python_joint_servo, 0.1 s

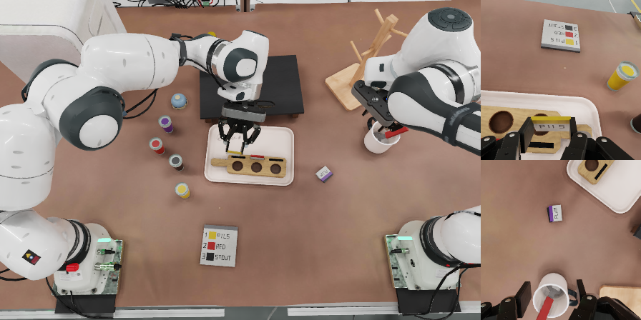R joints 15 -32 16 -151 9 118 -100, 308 -336 263, 0 0 -100, 82 58 0, 58. L joints -35 46 -18 -83 -10 90 133, 293 56 104, -64 21 -73, 9 98 20, 45. Camera -96 26 1037, 35 1 -94, -1 -100 -2
right.servo_j([0.256, -0.564, 0.275, -2.635, 0.165, 2.068, -1.744])
right.gripper.move(0.058)
left.servo_j([-0.604, 0.799, -0.315, -1.445, -0.173, 1.574, 2.325])
left.gripper.move(0.045)

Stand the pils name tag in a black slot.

left.servo_j([-0.562, 0.933, -0.328, -1.301, -0.213, 1.509, 2.390])
left.gripper.move(0.004)
